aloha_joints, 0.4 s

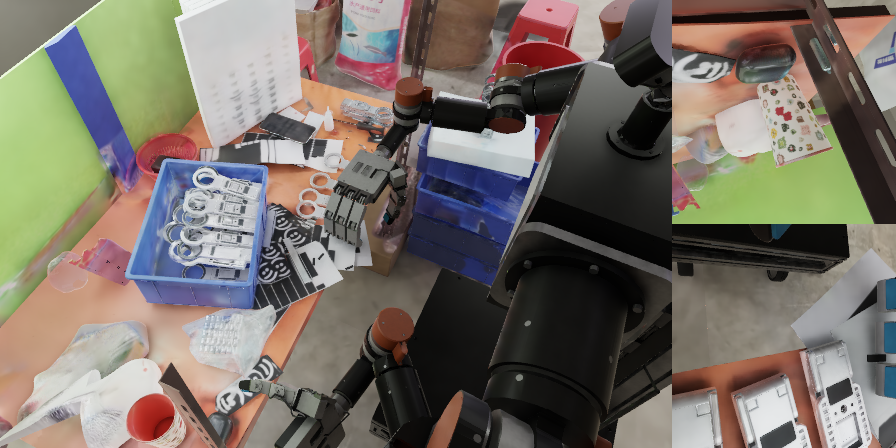R joints 146 -89 -116 -35 -70 -72 93, 392 -89 21, -14 6 -99, -61 -80 4, 76, tips -100 -52 143, -123 -145 145, -94 -161 142, -68 -178 139. L joints -96 -87 -40 89 95 -130 31, 386 485 148, 94 2 -33, -13 95 -30, 144, tips -105 35 147, -157 205 127, -127 222 126, -95 234 127. Camera 128 617 1039, 28 -53 -80, -88 -47 0
[-1.678, -1.513, -0.705, 1.545, 1.663, -2.275, 0.537, 1.00, -0.105, 0.035, 0.147, -0.157, 0.205, 0.127, -0.127, 0.222, 0.126, -0.095, 0.234, 0.127, 2.551, -1.548, -2.033, -0.616, -1.223, -1.265, 1.625, 0.53, -0.100, -0.052, 0.143, -0.123, -0.145, 0.145, -0.094, -0.161, 0.142, -0.068, -0.178, 0.139]

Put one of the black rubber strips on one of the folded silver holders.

[-1.678, -1.513, -0.705, 1.545, 1.663, -2.275, 0.537, 1.00, -0.105, 0.035, 0.147, -0.157, 0.205, 0.127, -0.127, 0.222, 0.126, -0.095, 0.234, 0.127, 2.555, -1.556, -2.035, -0.606, -1.223, -1.261, 1.617, 0.51, -0.100, -0.052, 0.143, -0.122, -0.145, 0.145, -0.093, -0.159, 0.142, -0.067, -0.177, 0.139]
